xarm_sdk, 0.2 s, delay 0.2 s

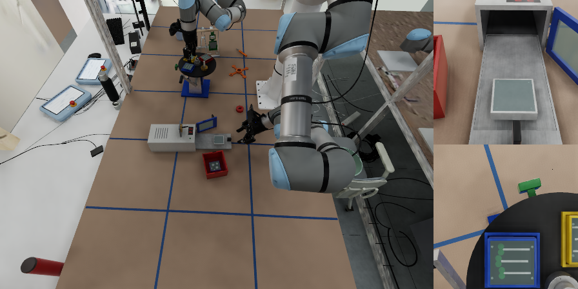R 541 14 276, 0 1 -100, -30 -95 -1, 67. L 267 396 62, 71 3 -71, 4 -100 0, 72. Camera 377 1107 1048, 1 -55 -83, -100 -3 1
right.set_servo_cartesian([541.4, 14.2, 275.8, -179.6, -0.1, -17.3])
right.set_gripper_position(648)
left.set_servo_cartesian([266.7, 396.1, 61.9, 179.9, -45.0, 2.2])
left.set_gripper_position(697)

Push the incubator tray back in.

right.set_servo_cartesian([529.8, 17.7, 277.8, -179.7, -0.1, -17.2])
right.set_gripper_position(649)
left.set_servo_cartesian([266.6, 396.2, 61.9, 179.8, -45.0, 2.3])
left.set_gripper_position(698)
